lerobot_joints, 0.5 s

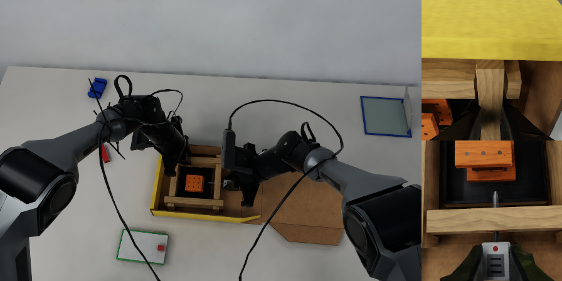R joints 22 112 -60 48 38 -105, 310 -59 30, 1 51 -86, 100 -2 0, 17. L joints -24 121 -84 -26 50 -100, 363 52 36, -1 -34 -94, 100 0 -1, 14. Camera 14 -31 821, 45 3 -89, 6 -100 0
{"right_j1.pos": 22.5, "right_j2.pos": 112.5, "right_j3.pos": -60.2, "right_j4.pos": 48.4, "right_j5.pos": 38.3, "right_j6.pos": -104.7, "right_grip.pos": 17, "left_j1.pos": -23.8, "left_j2.pos": 121.4, "left_j3.pos": -83.7, "left_j4.pos": -25.5, "left_j5.pos": 49.6, "left_j6.pos": -100.0, "left_grip.pos": 14}

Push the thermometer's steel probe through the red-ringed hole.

{"right_j1.pos": 22.5, "right_j2.pos": 112.5, "right_j3.pos": -60.2, "right_j4.pos": 48.4, "right_j5.pos": 38.3, "right_j6.pos": -104.7, "right_grip.pos": 4, "left_j1.pos": -24.5, "left_j2.pos": 122.0, "left_j3.pos": -84.8, "left_j4.pos": -25.2, "left_j5.pos": 50.1, "left_j6.pos": -99.7, "left_grip.pos": 4}
